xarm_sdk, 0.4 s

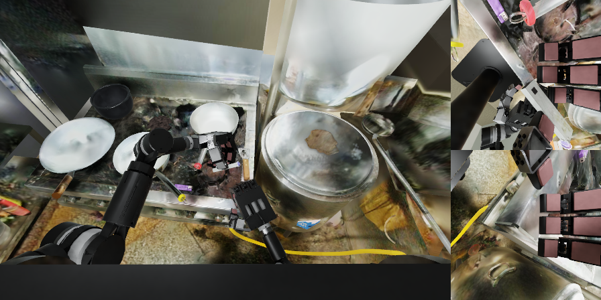R 465 -32 7, 25 93 -27, 94 -30 -15, 19, tips -22 93 158, -29 109 138, -32 130 116, -35 149 91. L 546 2 172, -39 -92 -8, -48 13 87, 16, tips -20 -99 156, -24 -127 145, -40 -133 111, -39 -150 84. Base. Camera 115 0 871, 59 1 -81, 0 -100 -1
right.set_servo_cartesian([464.7, -32.0, 7.4, -150.7, -72.3, 44.4])
right.set_gripper_position(136)
right.move_thumb(-21.8, 93.4, 158.4)
right.move_index(-29.5, 108.6, 138.4)
right.move_middle(-32.1, 129.8, 115.6)
right.move_ring(-34.7, 149.4, 91.4)
left.set_servo_cartesian([546.5, 2.0, 171.8, 95.1, -29.6, -25.5])
left.set_gripper_position(110)
left.move_thumb(-19.6, -99.3, 156.5)
left.move_index(-24.3, -127.2, 144.7)
left.move_middle(-40.2, -133.3, 110.9)
left.move_ring(-39.4, -149.5, 83.9)
base.move(0.0, 0.0, 0.0)

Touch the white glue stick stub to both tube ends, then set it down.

right.set_servo_cartesian([464.9, -31.4, 7.5, -150.7, -72.4, 44.6])
right.set_gripper_position(88)
right.move_thumb(-21.5, 93.5, 158.1)
right.move_index(-29.0, 107.2, 137.0)
right.move_middle(-34.3, 123.5, 110.2)
right.move_ring(-34.8, 142.0, 85.4)
left.set_servo_cartesian([546.5, 1.8, 171.8, 95.1, -29.5, -25.5])
left.set_gripper_position(101)
left.move_thumb(-19.0, -99.3, 156.5)
left.move_index(-24.4, -127.5, 145.0)
left.move_middle(-40.0, -133.6, 111.2)
base.move(-0.1, 0.1, 0.0)
